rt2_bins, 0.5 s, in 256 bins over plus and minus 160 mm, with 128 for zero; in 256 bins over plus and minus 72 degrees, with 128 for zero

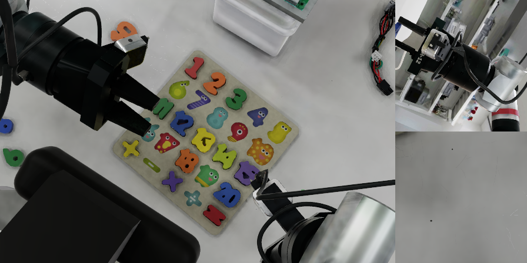R 194 -188 80, 0 0 -100, 92 -40 0, 31. L 226 89 196, 1 -100 0, 52 1 86, 42. Camera 148 -45 826, 15 10 -98, 54 -84 0

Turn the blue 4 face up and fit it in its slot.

0 100 142 123 137 147 136 195 128 128 128 128 128 128 132
